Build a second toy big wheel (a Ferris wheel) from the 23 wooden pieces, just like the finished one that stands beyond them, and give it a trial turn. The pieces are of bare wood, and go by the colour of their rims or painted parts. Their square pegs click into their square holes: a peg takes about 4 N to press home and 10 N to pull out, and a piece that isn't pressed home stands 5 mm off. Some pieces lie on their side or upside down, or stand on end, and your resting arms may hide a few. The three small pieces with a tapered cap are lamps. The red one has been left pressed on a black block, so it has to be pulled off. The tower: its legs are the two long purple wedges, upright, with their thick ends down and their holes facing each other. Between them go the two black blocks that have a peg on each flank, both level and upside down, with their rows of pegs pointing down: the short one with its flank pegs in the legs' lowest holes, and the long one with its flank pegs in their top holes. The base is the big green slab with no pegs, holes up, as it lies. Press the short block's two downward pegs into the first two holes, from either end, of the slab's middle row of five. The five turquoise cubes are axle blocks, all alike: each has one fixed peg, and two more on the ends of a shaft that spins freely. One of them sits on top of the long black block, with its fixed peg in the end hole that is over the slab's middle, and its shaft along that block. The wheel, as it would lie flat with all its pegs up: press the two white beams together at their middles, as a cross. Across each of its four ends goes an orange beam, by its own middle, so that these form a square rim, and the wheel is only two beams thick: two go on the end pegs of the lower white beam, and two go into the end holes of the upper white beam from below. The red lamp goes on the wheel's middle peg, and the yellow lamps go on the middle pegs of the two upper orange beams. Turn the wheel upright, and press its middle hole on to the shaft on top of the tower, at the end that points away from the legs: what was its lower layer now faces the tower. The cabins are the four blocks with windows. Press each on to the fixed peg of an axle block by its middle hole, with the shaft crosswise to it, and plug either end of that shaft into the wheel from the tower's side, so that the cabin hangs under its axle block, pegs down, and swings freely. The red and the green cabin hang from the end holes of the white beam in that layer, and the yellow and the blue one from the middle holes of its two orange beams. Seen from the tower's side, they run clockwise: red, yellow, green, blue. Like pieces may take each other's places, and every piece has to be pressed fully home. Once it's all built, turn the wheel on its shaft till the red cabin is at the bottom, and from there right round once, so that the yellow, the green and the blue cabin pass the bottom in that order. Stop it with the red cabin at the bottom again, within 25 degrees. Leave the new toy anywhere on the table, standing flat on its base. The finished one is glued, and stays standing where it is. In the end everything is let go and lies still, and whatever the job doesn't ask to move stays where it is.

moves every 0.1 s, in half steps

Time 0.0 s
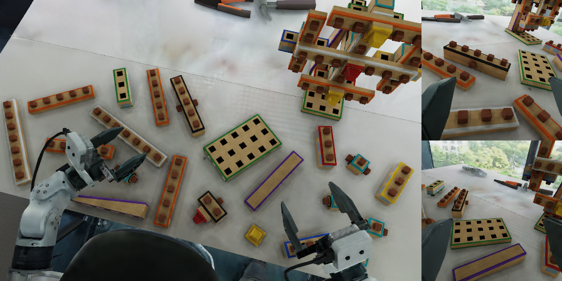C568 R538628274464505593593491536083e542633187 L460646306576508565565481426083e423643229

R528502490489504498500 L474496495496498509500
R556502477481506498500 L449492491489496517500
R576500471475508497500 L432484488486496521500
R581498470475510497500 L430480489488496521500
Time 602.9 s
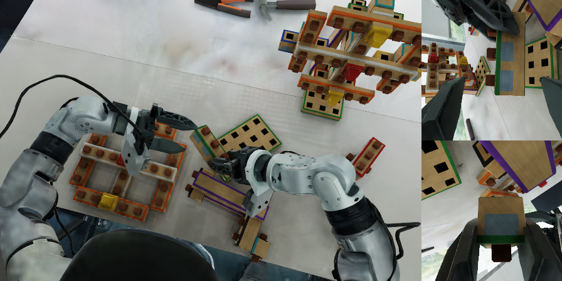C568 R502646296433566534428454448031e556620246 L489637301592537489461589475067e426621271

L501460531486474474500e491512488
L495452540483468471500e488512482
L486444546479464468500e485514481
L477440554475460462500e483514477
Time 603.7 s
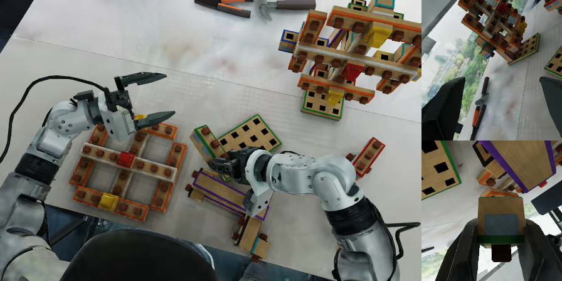C568 R502646296433566534428454448031e556620246 L481622317596503528514580442067e421627263

L420454555465452461500e478510464
L415464550463452463500e477508462
L411474540461454464500e477506460
L408482531460458468500e479504460
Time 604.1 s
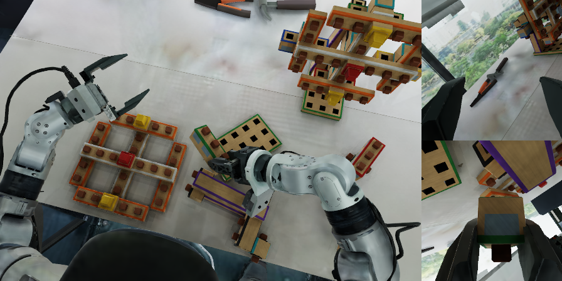C568 R502646296433566534428454448031e556620246 L464617327581493558552554434067e416628256

L412492519461460470500e479502460
L416498510461464474500e479498460
L424506500461468480500e481496459
L433510492462472484500e481494461
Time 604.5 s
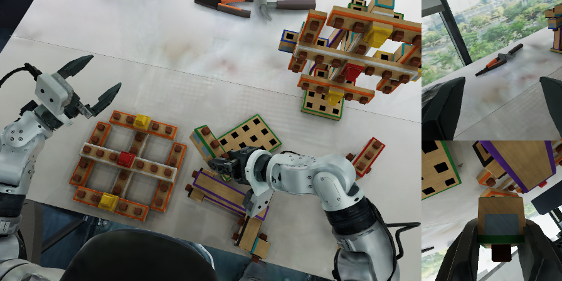C568 R502646296433566534428454448031e556620246 L450619329566499575573527437067e413628248

L443516482462474488500e483492461
L452520476465478491500e484490463
L461522470468482495500e486490464
L466522469469486499500e487488468
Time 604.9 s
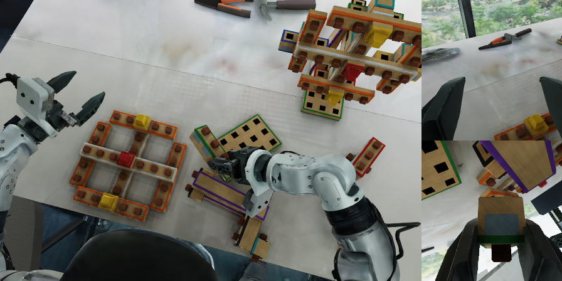C568 R502646296433566534428454448031e556620246 L442623324556513582581508442067e410627242

L472522467471488500500e490488472
L479520468474490502500e490488475
L483520471479492505500e493490479
L486516474483494506500e494490483
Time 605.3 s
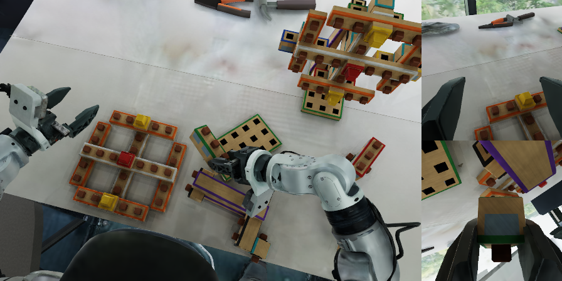C568 R502646296433566534428454448031e556620246 L439627319553526581584499446067e409625238

L487514480487494505500e495492487
L491508486491496504500e496494491
L492504493497498505500e499496494
L493504497
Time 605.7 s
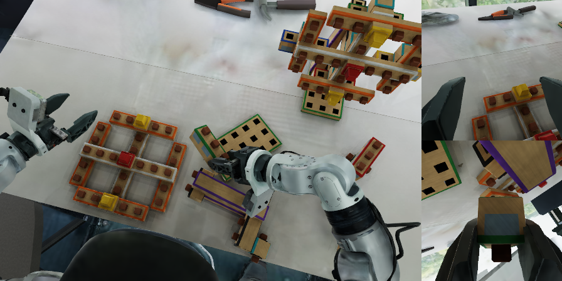C568 R502646296433566534428454448031e556620246 L438628317552530580585497447067e408625237

L493504497
L492504500
L494504499
L494502499
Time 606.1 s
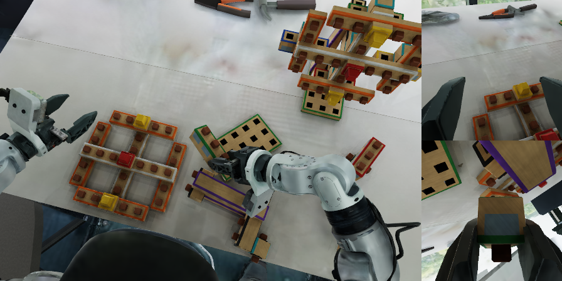C568 R502646296433566534428454448031e556620246 L438628317551530580585497447067e408624236

L496502499
hold
hold
hold
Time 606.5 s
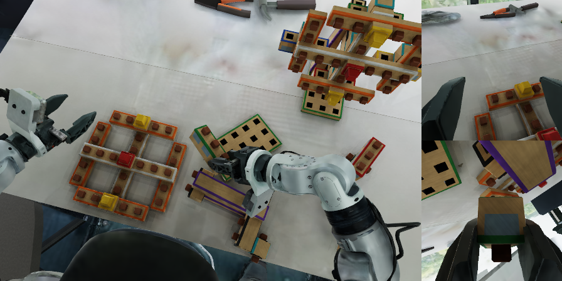C568 R502646296433566534428454448031e556620246 L438628317550531581585498447067e408625236

hold
R532504495495514495490 L500530500
R561508490490528490490 L500560500
R549504491492522493490 L502554500
R545502492492522493490 L502530500
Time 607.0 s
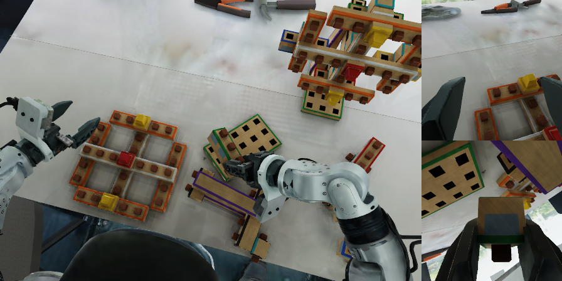C568 R509647295440570539421455459031e559619242 L437635317550530581585499448067e410628235

R559506491490528492490 L502510500
R579510487485536489490 L502506498
R579508487486538491490 L502506498
R549502491492524493490
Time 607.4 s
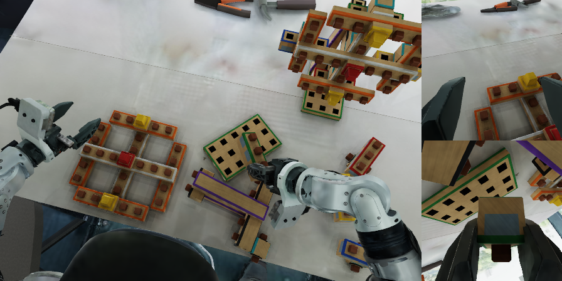C568 R523649293455577544411459481031e563615236 L437636317550530581585499448067e410628235

R551504491492524493490
R563506490490528492490
R583510488485538489490
R579508489485538489490
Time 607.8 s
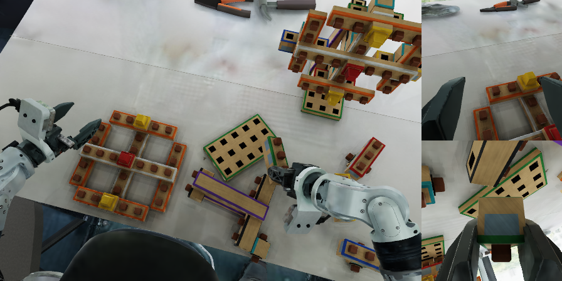C568 R534650291468583546407464499031e566612231 L437636317550531581585499448067e410628234

R556506492490526492490
R549508491492522493490
R549510491490522494490
R551508491490524492490
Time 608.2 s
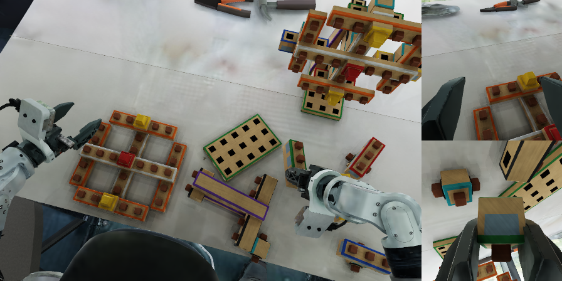C568 R543651290478586546406469514031e567610228 L437636317550531581585499448067e410628234

R541506493492520493490
R531512493495514495490
R525518494495510497490
R523518495497508497490
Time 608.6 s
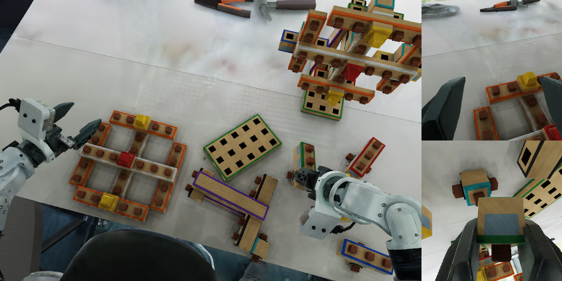C568 R547652289483588545407471522031e567609227 L437636317550531581585499448067e410628234

R521518495497506497490
R520518496497506497490
R520516498497508497490
R518516496497506497490
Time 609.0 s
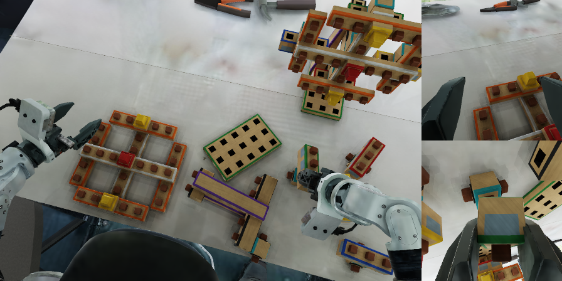C568 R549655289485588544407472525031e567610227 L437636317550531581585499448067e410628234

R514512497497504497490
R509508496
R507506496
R507504496
R507504496
R507504496
R507504496
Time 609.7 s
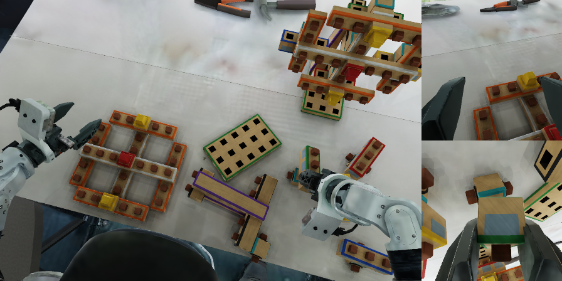C568 R550656289486589544407473526031e567611227 L437636317550531581585499448067e410628234

R505502497
R504500499
hold
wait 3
R501498504
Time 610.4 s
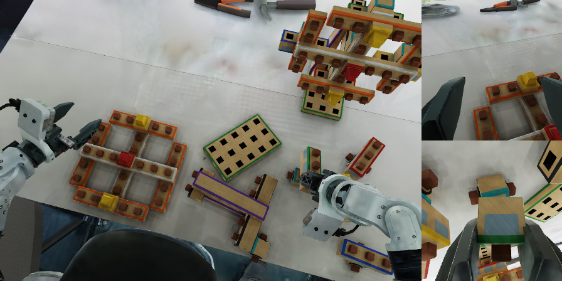C568 R551656288487589544407473526031e567610227 L437636317550531581585499448067e410628234

R499498506
R499504504
R496512501
R496514499
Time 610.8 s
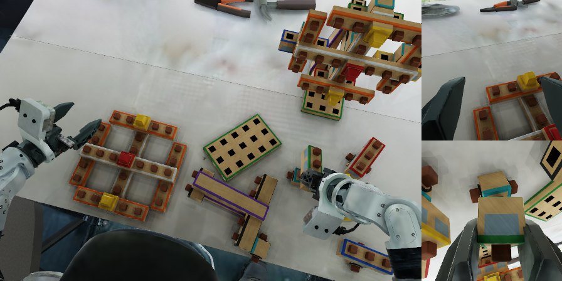C568 R551657289488589544407474527031e567611227 L437636317550531581585499448067e410628234

R494514499
R492510500
R489506498
R487504495
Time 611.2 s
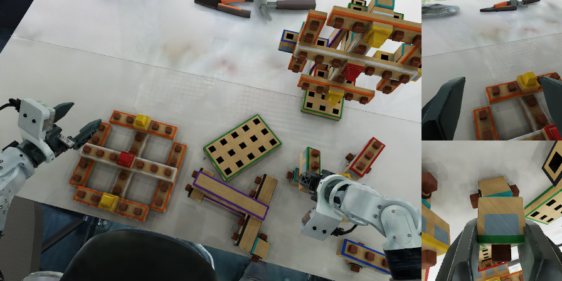C568 R551658289488589544407474527031e567612227 L437636317550531581585499448067e410628234

R487502495
R487502495
R489504496
R491506496508500490490
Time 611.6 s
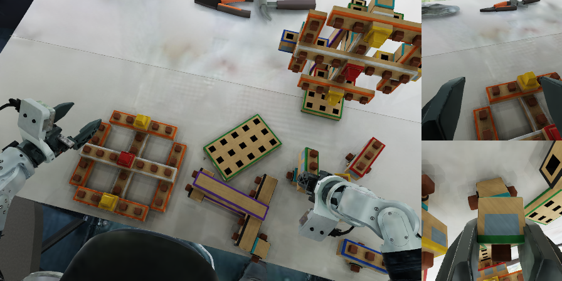C568 R550658289488589544407474527031e567612227 L437636317550531581585499448067e410628234

R490508494515500476490
R489508494519498467490
R489510494519496465490
R489510496521496467490
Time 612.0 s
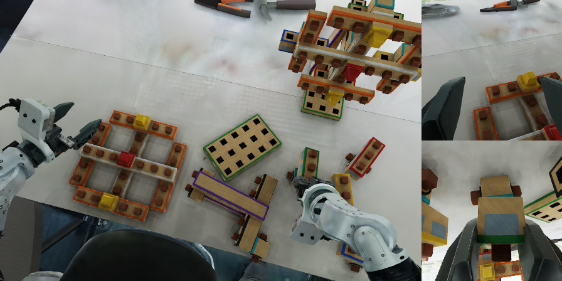C568 R549658288503584554404488526031e567614223 L437636317550531581585499448067e410628234

R489512496521498467490
R491510496513498477490
R495508497504496489490
R495508495
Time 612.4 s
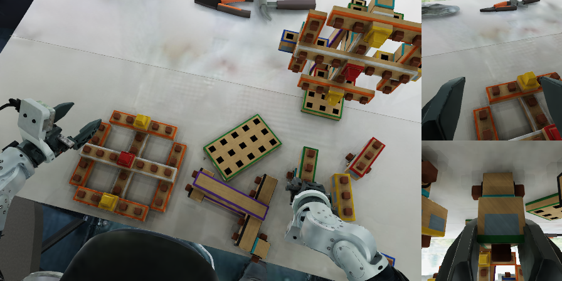C568 R549659288515577562403500525031e566618222 L437636317550531581585499448067e410628234

R495508495
R497508495
R497508495
R497508495
R497508495
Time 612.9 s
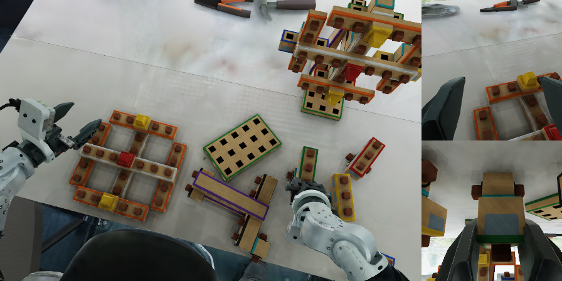C568 R549659288515577562403500524031e566618222 L437636317550531581585499448067e410628234

R497508495
R497506495
R497492497
R500476498500500500490
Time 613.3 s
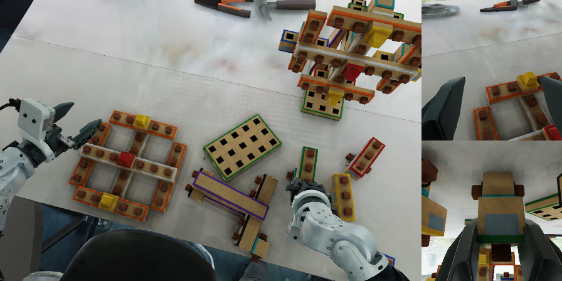C568 R549659288515578561403500523031e566618222 L437636317550531581585499448067e410628234

R500474500
R499472506
R500476508511502506490
R501480506516502509490
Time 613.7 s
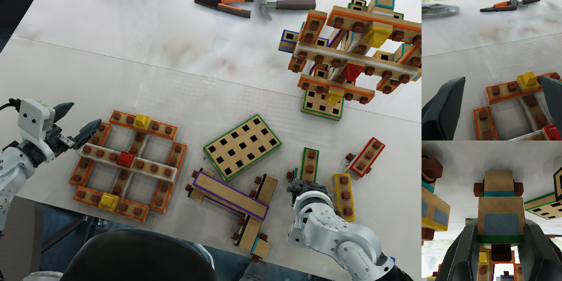C568 R549657287514578561403499524031e566616220 L437636317550531581585499448067e410628234

R501480506528502514490
R504476509536500517490
R505470511543500519490
R503464516545500519490
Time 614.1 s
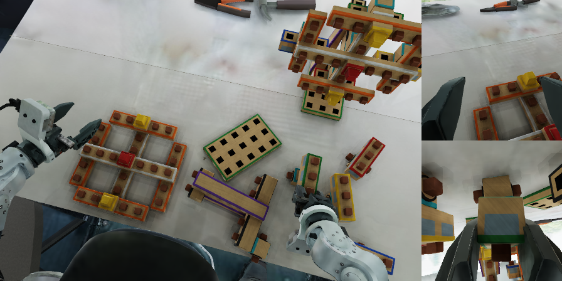C568 R549658284507572569404486524031e566616212 L437636317550531581585499448067e410628234

R504468518542500515490
R502474518538500512490
R503478516524500507490
R505482513515502501490
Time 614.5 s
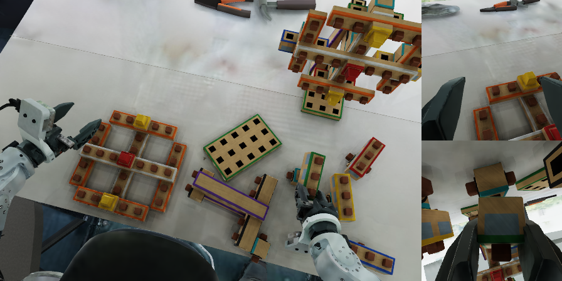C568 R549657285501559581406473520031e564618205 L437636317550531581585499448067e410628234

R504484509508500500490
R504486507506502499490
R502488508
R504488507
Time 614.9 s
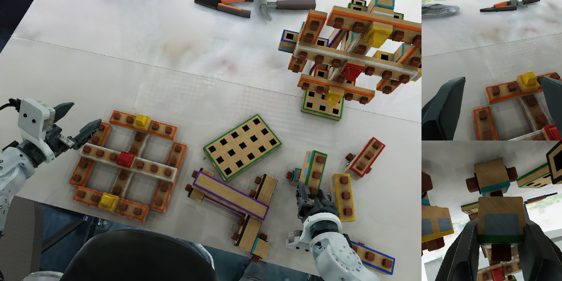C568 R550656286502557582406474521031e564618205 L437636317550531581585499448067e410628234

R499490506
R498492502
R498496500
hold
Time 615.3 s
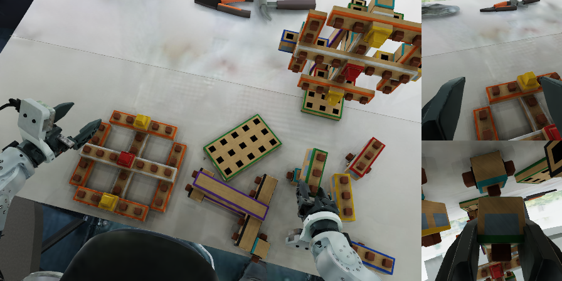C568 R550655286502556583406473520031e564618205 L437636317550531581585499448067e410628234

hold
hold
R500510498
R500520498
R500522498
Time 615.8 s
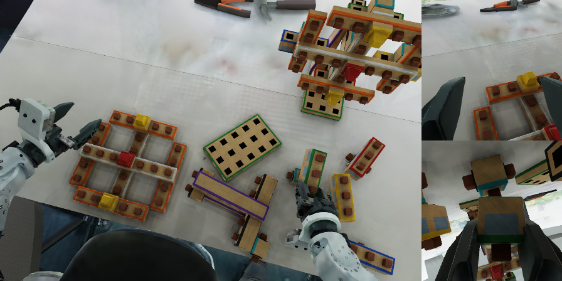C568 R549656286502556583406473520031e564619205 L437636317550531581585499448067e410628234

R502518498
R502510498
R502508498
R500512498
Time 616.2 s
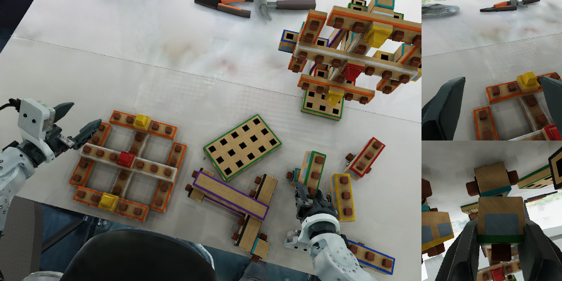C568 R550658286502556583406474520031e563620205 L437636317550531581585499448067e410628234

R500516500
R500518500
R500516502
R497510505
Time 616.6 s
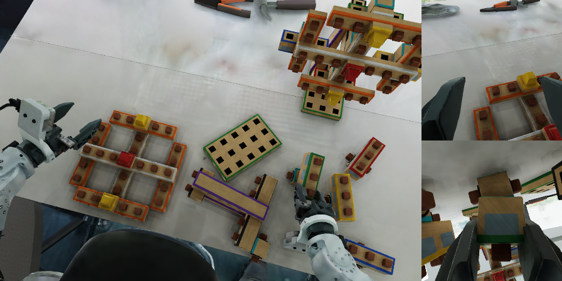C568 R550660286502556583406474521031e562622205 L437636317550531581585499448067e410628234

R495506505e505498511
R493506508e505496513
R493506508
R495508505
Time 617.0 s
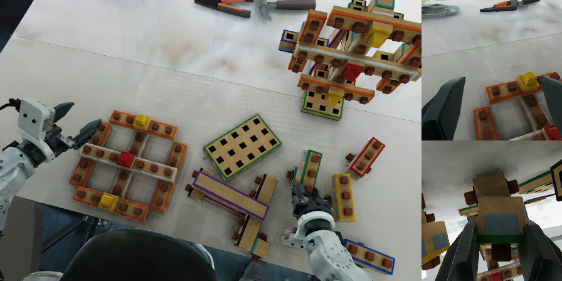C568 R549660288502555583405474520031e563622207 L437636317550531581585499448067e410628234

R496508501
R498506500485500495490
R498504500472500486490
R495504497463498482490
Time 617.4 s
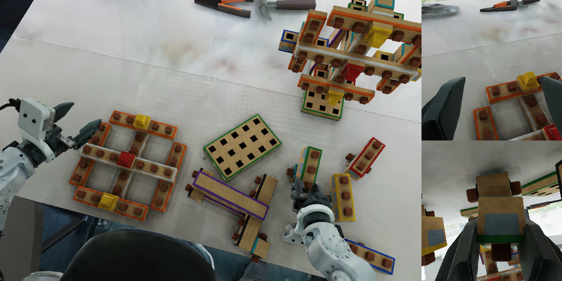C568 R549660289506561579404481522031e564621212 L437636317550531581585499448067e410628234

R492506492461498480490
R493508489459498480490
R495510489457500481490
R501514485468500487490
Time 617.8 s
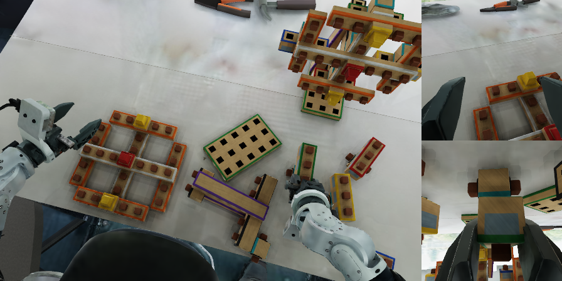C568 R548658290514575565403498523031e565618221 L437636317550531581585499448067e410628234

R502516483483500496490
R503512487492500500490
R502508491
R499504496
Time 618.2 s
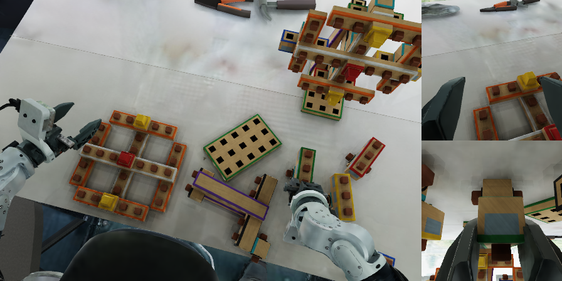C568 R548660288515578561403500523031e565618222 L437636317550531581585499448067e410628234

hold
hold
R502506498
R501510496496500501490
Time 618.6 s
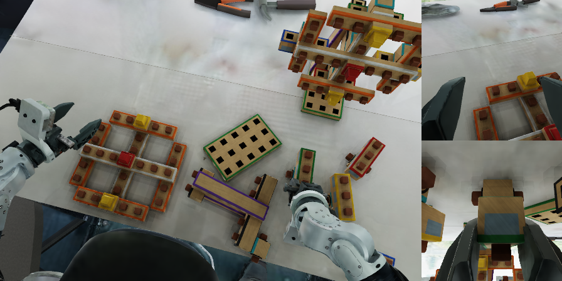C568 R548660288515578561403500523031e565618222 L437636317550531581585499448067e410628234

R501514494496500499490
R498520490494498499490
R497528486490498500490
R496532482488496501490
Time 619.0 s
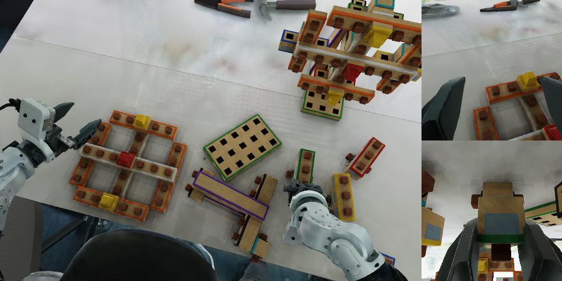C568 R548661288515579560403500523031e565619222 L437636317550531581585499448067e410628234

R496530482488496501490
R494526483490496500490
R494524483490498502490
R496512493496500501490
R500500502502502500490
hold
R500504498
R502504498
R502506498
R502506498
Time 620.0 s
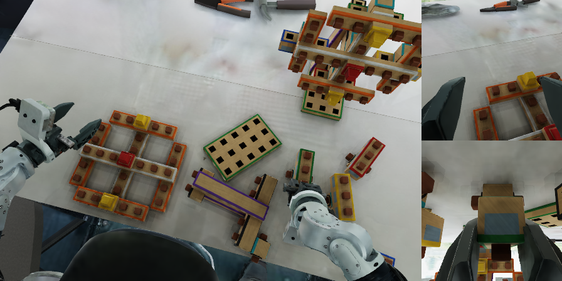C568 R548661288515579560403500523031e565619223 L437636317550531581585499448067e410628234

R502504498
R499504496
R499504496
R500504498500500500525 L526494488497514505489
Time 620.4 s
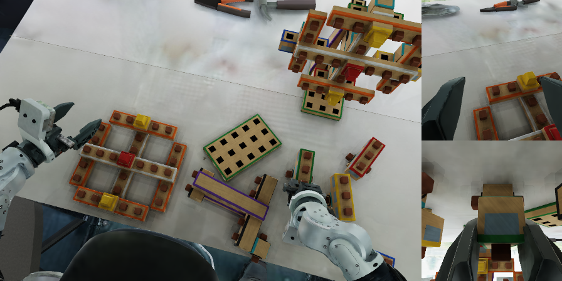C568 R548662288515578560403500524033e565619223 L438636317551531580585499447065e409627235

R500502500500500500525 L552490474496528511489
R499494496500500500520 L570488464495540513494
R497482495 L573490461493542514500
R491460477503500505500 L573492461493542514500
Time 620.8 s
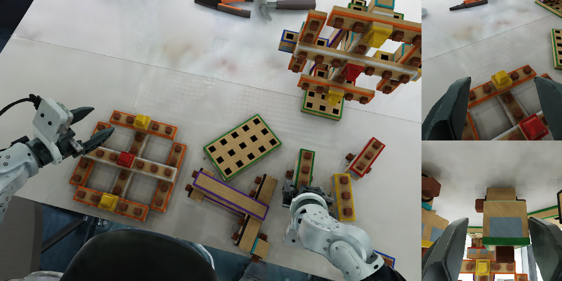C568 R549661286516579559403502524055e566618221 L449634312564538567571504430057e408623237

R488440464504504509500 L575490461493542514500
R486450474504502509500 L549494473496526509500
R489466494507510521500 L547496473496526509500
R499480504507518531500 L555496469494532511500
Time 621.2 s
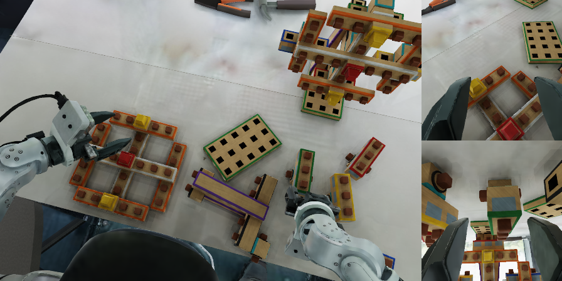C568 R548655281513580559404494529055e567613217 L459632307573543553555508417057e407619241

R507482505506524538500 L567498463493540514500
R512480510506526538500 L569504458491540514500
R510480510507526539500 L569512458491540514500
R512480510509526539500 L569518458491540516500
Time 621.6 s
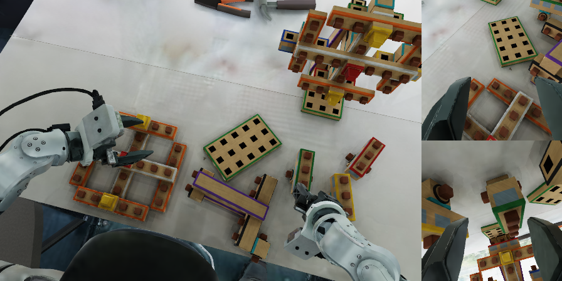C568 R550654281504581558414473543055e567611213 L472630300580551533532511406057e408613250

R512480510509526539500 L566528457489540517500
R513478512508526537500 L564536455487540517500
R513476512509526539500 L560546458486538520500
R512478510509526539500 L561550460488538521500
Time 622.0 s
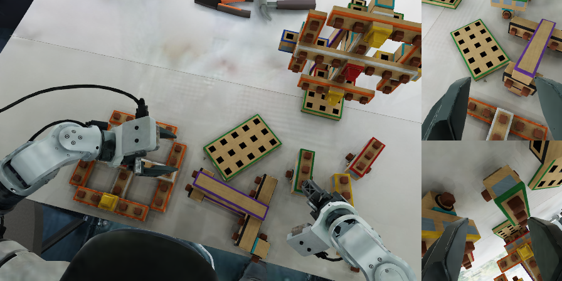C568 R552653281495580560430454555055e567610209 L486633293581558509505509401057e414613261

R512478510509526539500 L559552460491538523500
R513478512509526539500 L555552463491536523500
R508482510506518525500 L531536481493522516500
R508482508506518525500 L533534482495522515500
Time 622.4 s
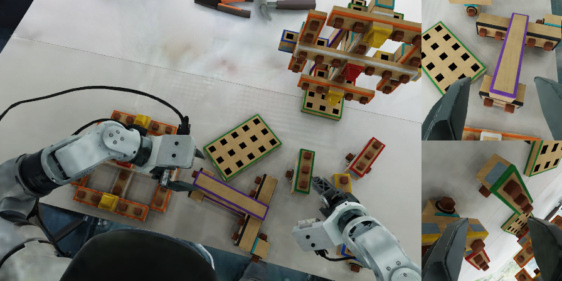C568 R554651281489577563448442562055e566611207 L495640286575566489483504402057e423616270

R508482508507520531500 L546532477497528515500
R508484507506518525500 L539522483499522513500
R510482508506518525500 L533528484499522515500
R510482508506520529500 L545530480497528515500
